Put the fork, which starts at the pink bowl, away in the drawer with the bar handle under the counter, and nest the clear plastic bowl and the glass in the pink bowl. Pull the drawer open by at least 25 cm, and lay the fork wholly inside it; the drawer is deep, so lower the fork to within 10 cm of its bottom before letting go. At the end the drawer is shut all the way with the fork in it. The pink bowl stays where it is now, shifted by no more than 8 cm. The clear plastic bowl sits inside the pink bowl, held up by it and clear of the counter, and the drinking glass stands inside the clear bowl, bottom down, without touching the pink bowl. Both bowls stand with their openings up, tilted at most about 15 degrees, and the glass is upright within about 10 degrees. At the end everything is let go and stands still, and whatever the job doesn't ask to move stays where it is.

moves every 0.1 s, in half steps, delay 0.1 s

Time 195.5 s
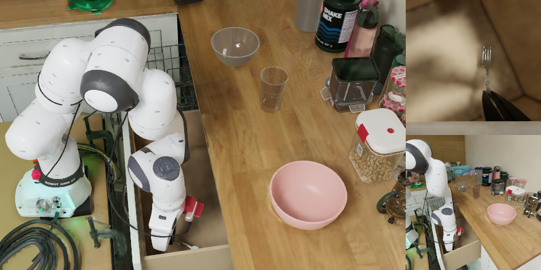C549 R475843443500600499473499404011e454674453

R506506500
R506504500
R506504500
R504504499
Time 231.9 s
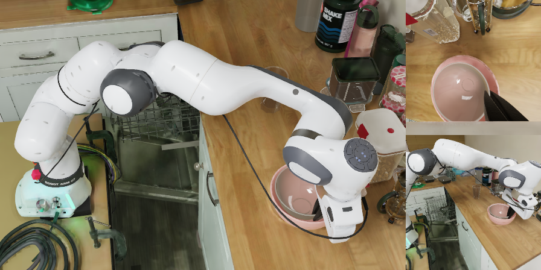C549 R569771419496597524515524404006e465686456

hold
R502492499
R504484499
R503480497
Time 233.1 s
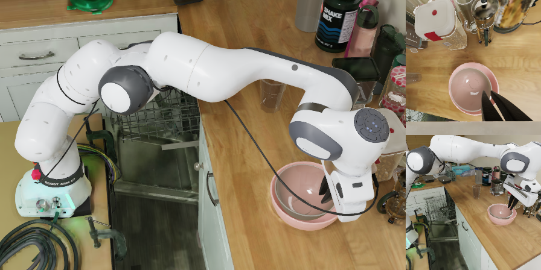C549 R572752425497597524516524404013e464683457

R462486592495502504500
R460496597495502504500
R461500574494500502500
R459500574
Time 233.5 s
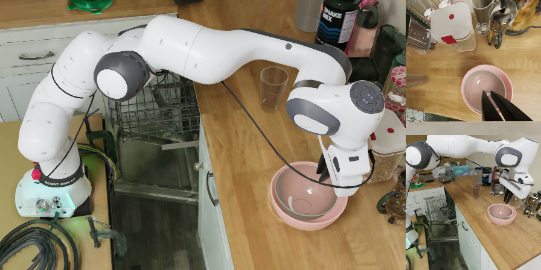C549 R571750437496597522516523404013e461679462

R457500575494502502500
R456500586494502502500
R459500570
R459498576
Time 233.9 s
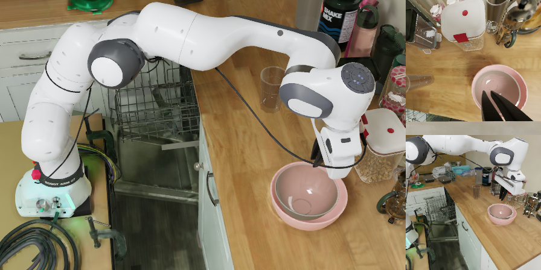C549 R569750450496598521516521404013e456673468

R461498580494500500500
R459498589494500500500
R463498573494500500500
R462498577494500500500
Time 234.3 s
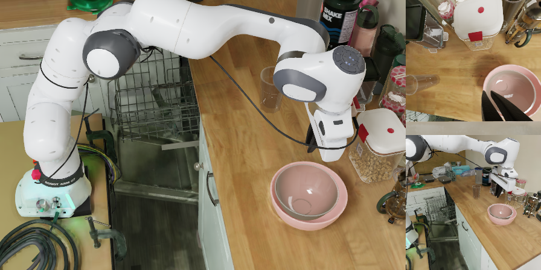C549 R567749461496598519516520403013e452670471

R460498578494500500500
R460498586493500498500
R463498569494500500500
R463498573493500498500
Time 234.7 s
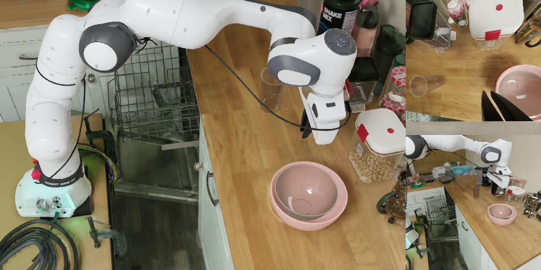C549 R565749472497598518515518403013e450668474

R461498575493500498500
R460498586493500498500
R462498571494500500500
R463496573494500500500
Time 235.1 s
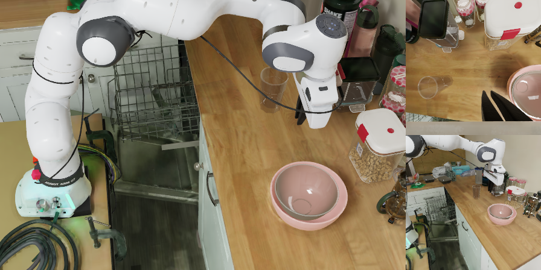C549 R564749484497599517515517403013e447666477

R465496574493500498500
R464498583493500498500
R466498565493498498500
R466498570493498498500
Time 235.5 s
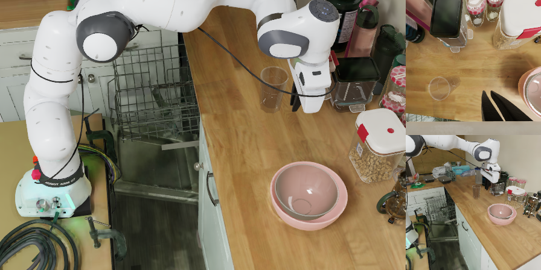C549 R562749496497599515515516402013e445665480

R464496572493498498500
R464496577491500497500
R466496565492500496500
R468496558493500498500
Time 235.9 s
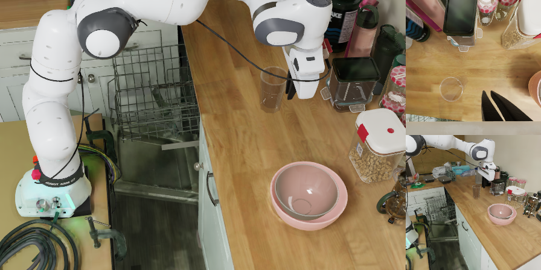C549 R560749509497599513515514402013e444665482

R469496548493498498500
R472496538493498498500
R476496535493500498500
R476496531495500497500
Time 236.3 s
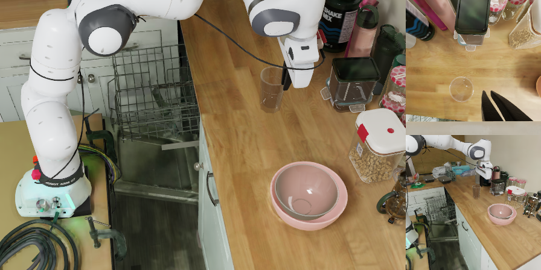C549 R558749516497599512515513402013e443665484

R478496524495500497500
R481496519495498497500
R482496516493498498500
R483496518492498496500
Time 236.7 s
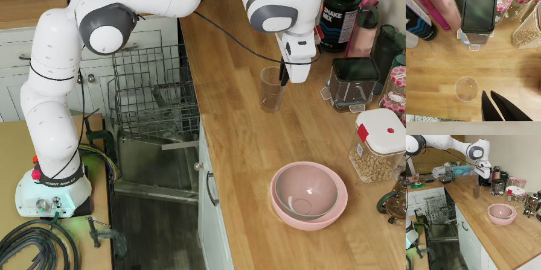C549 R557749520497599512515513402013e443665485

R483496520494500496500
R484496516495500497500
R484496509
R486496502
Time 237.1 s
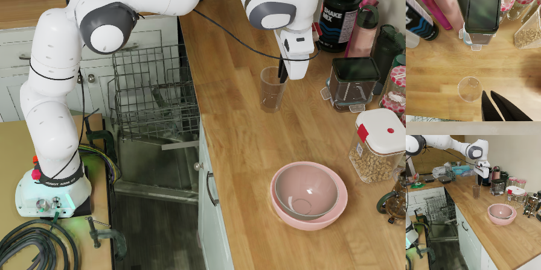C549 R557749522498599512515512402013e443665486

R487496498
R487496498
R487496498
R485496500
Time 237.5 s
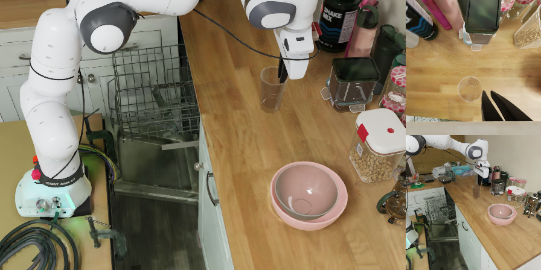C549 R557749522498599511515511402013e443665486

R485496500
R489498497
R492500496
R498502494
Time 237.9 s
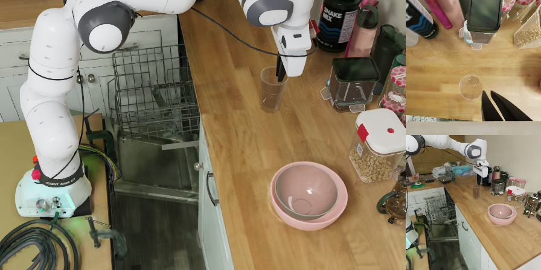C549 R555748523498600509515510402013e442664486

R501504496
R502504499
R503502501
hold
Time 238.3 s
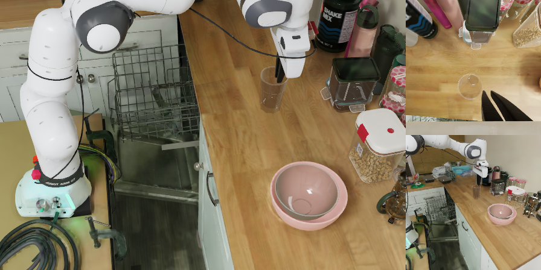C549 R554748522498600510515510402013e441663485

hold
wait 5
R505522509500498500519
R507540517500498500519
R507554523500500500510
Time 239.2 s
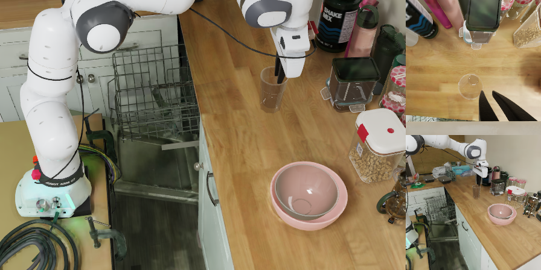C549 R554749522499600510515510402027e441664485

R507552521
R505550515
R504544511
R502538508
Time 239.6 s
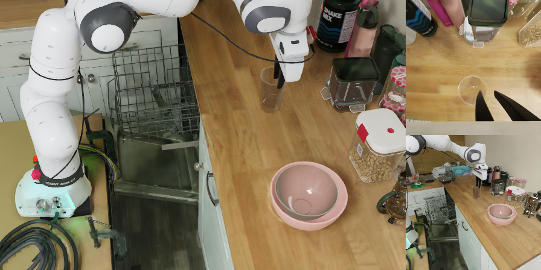C549 R555756525499600510516510402032e443665486

R502534508
R501532508
R501530510
R501530510
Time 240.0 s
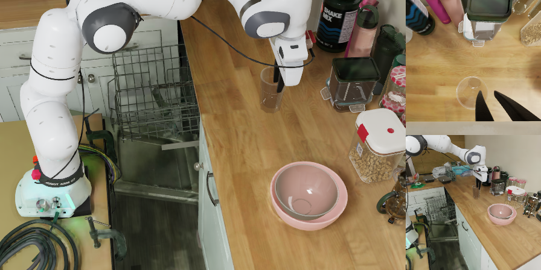C549 R555759525499600509516509402032e443665487

R501530510
R501526508
R502520508
R502516508
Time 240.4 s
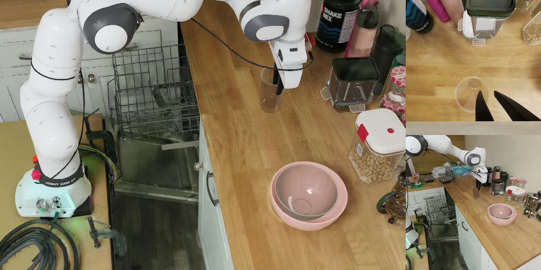C549 R555761525499600509516509402032e444666487

R502512508
R502510508
R502510508
R502510508
R501508508
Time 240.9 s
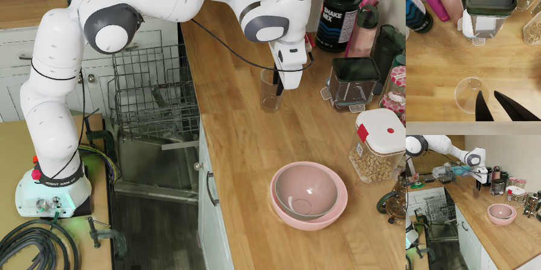C549 R555762525499600509516509402032e444666487

R501504508
R500500506
R501498504
R502496499
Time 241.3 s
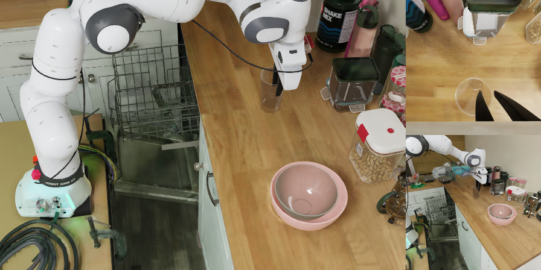C549 R555763526498600510515510402032e445666488

R503496497
R503496497
hold
hold
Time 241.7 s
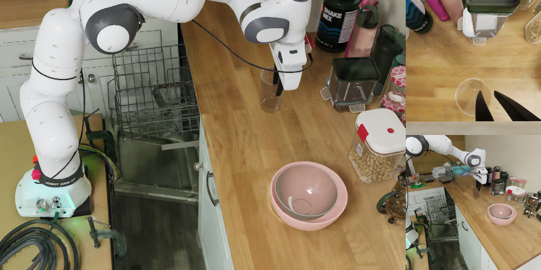C549 R555763526499600510515510402032e445666488

hold
hold
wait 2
R497500499500498500468
R497500499500498500468
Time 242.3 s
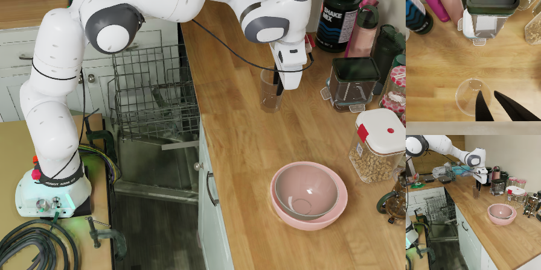C549 R556763526499600510515510402018e445666488

R497500499500498500483
hold
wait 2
R497460499
R497418499
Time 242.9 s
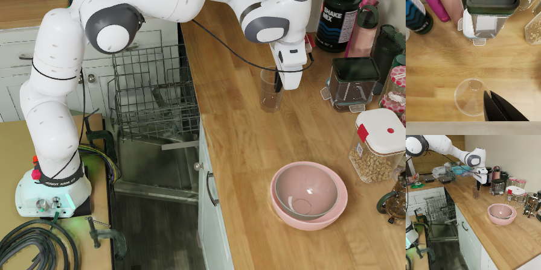C549 R555763526499600510515510402006e444666488

R499378498
R501348496
R504346465
R505356436
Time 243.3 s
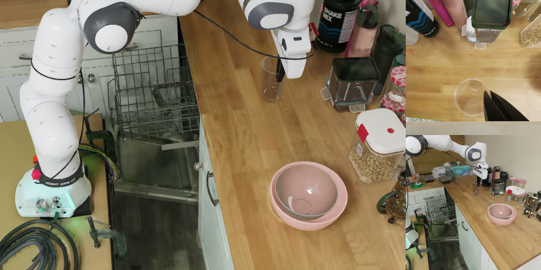C549 R556747526497599511516511402006e443665486

R509400409
R510438394
R513468389
R507484422
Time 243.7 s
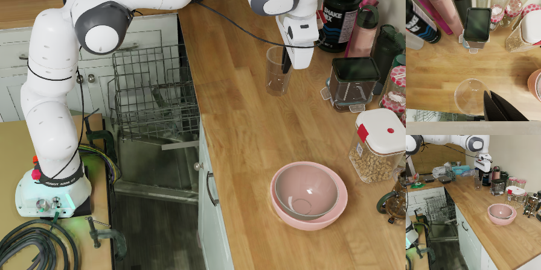C549 R558736513498599510516510402006e441663483

R505486425
R503486425
R504486415
R503486430
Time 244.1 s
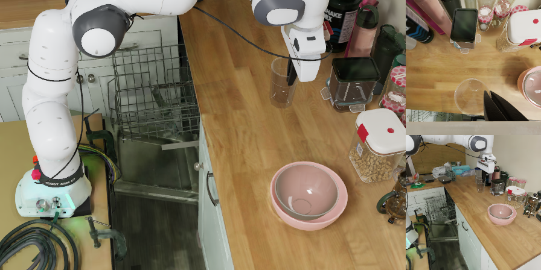C549 R559736503498600509516510402006e442663481

R501486426
R502484422
R503484413
R501484432
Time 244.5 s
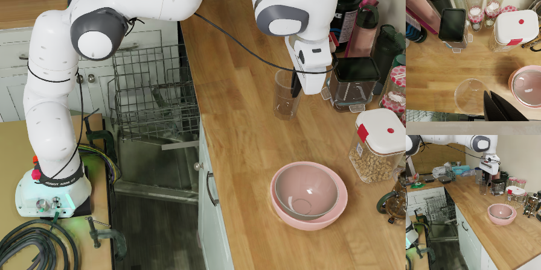C549 R561736492498600509516509402006e442663479

R505484429
R506484427
R509484417
R508484434
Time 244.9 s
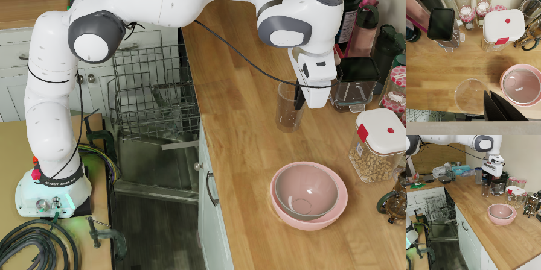C549 R561736479498600509516509402006e443663476

R512484431
R516486426
R519488416
R518488433
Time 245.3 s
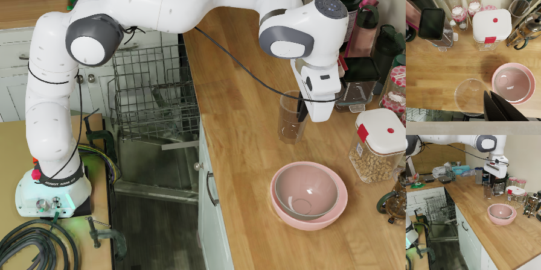C549 R562736468498600509516509402006e444664474

R519490427
R520488424
R522488413
R520488431
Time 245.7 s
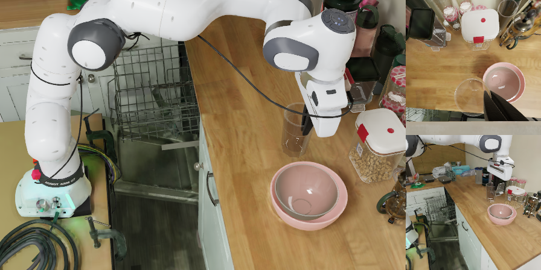C549 R563736458498600509516509402006e446665472

R520488426
R519488422
R520488418
R517488429
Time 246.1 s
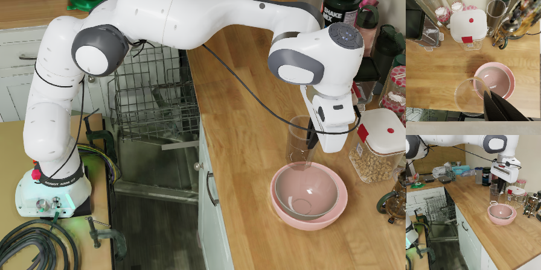C549 R565736447498600509516509402006e449668469

R517488436
R516488445
R516486451
R515486455
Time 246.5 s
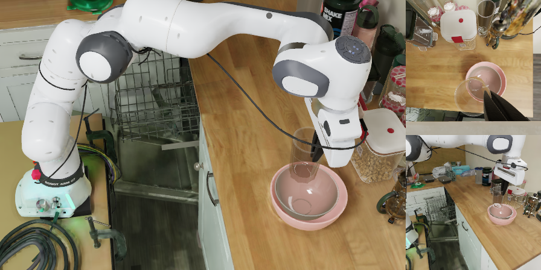C549 R566736438498600509516510402006e452670466

R512486460
R512488465
R510488467
R509488470
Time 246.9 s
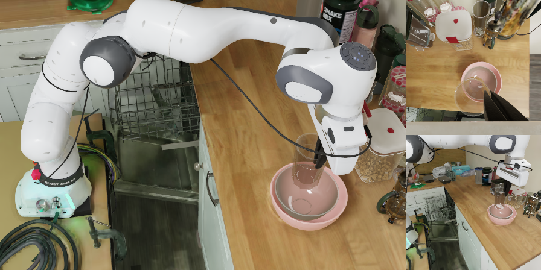C549 R567736433498600509517509402006e455672465

R509488470
R507488470
R507488475
R507488481
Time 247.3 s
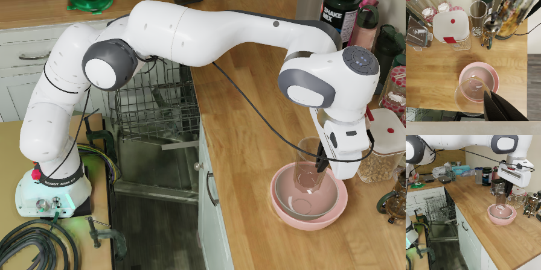C549 R568736430498600509517509402006e456674464

R504488486
R505486488
R503486491
R503486489
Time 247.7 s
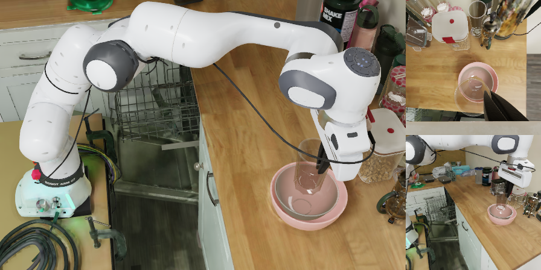C549 R568736430498600509517509402006e457674463

R503490489
R502494493
R503498497
hold
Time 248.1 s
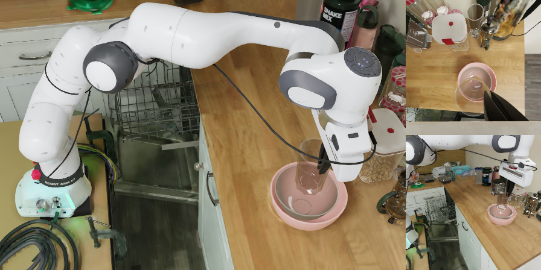C549 R568734428499600510516510402006e457674462

R501502504
R501502504
hold
hold
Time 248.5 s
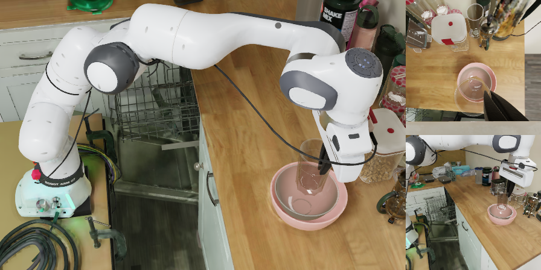C549 R568735428499600510516510402006e457675462

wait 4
R496528501
R492558502
R492558502
R490572503
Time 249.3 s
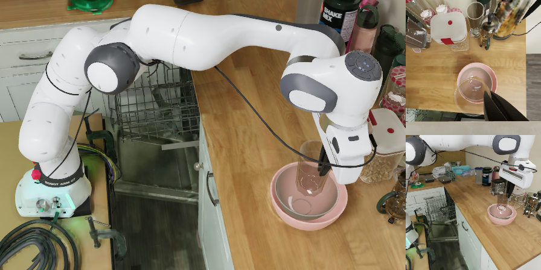C549 R569739428498599510515510402006e457675462

R487570506
R487556506
R488550508
R488542508
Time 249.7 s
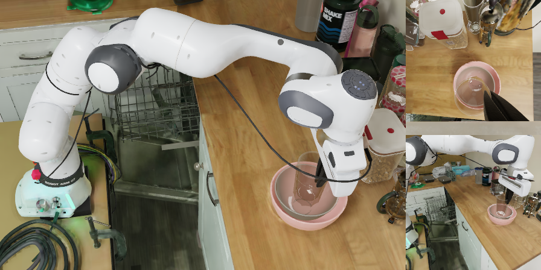C549 R568749428498599511515511402006e457675463

R490536507
R490524507
R490522507
R490518507
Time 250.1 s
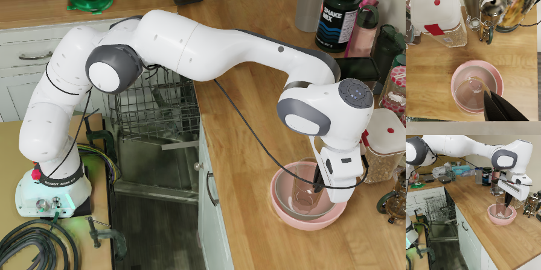C549 R568753428498599511515511402006e457675463

R492520507
R492520507
R492522507
R492522507
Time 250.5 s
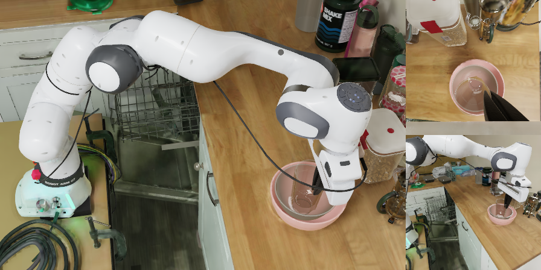C549 R568756428498599510515511402006e457675463

R492518507
R492512509
R494506508
R494504508
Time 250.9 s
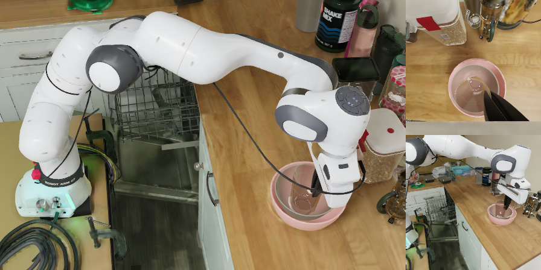C549 R568758428498599510515511402006e457675463

R494502506
R494502506
R492502507
R491502505
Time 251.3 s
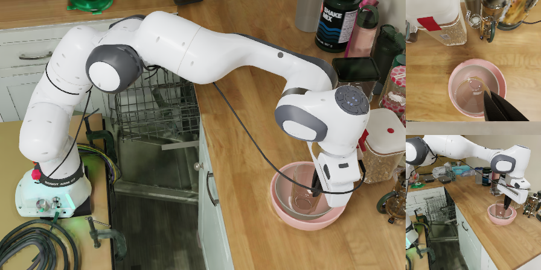C549 R568758428498599510516510402006e457675464

R490502503
R492502501
R494504500
R496504499
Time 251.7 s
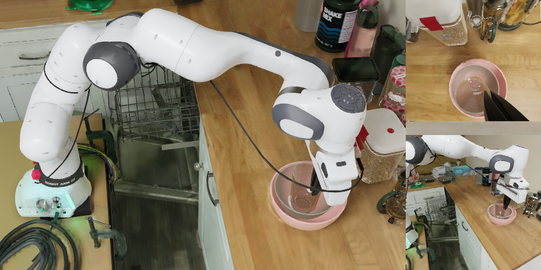C549 R567758429499600510516510402006e456674464

R497504499
R497504499
R499504498
R499504498
R499502498
R499502498
R499502498
R499502498
R499502498
R499502498499500503520
R499502498499500503520
R501502497498500501513
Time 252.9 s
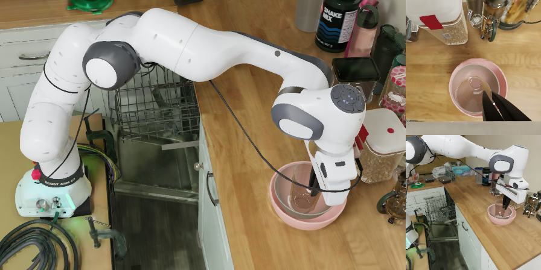C549 R566758429498599510516511402023e456673464

R506500498
R508500498
R508500498
R507500496
R507468496
R507438496
R498402494
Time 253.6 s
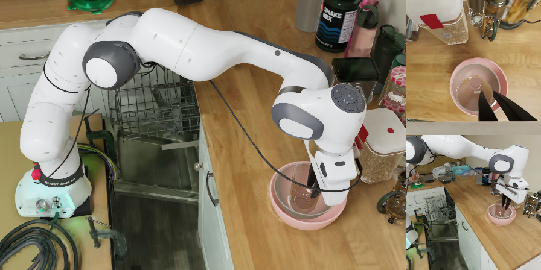C549 R567757429499599510516510402024e456673464

R488378495
R469360495
R452350494
R456388495
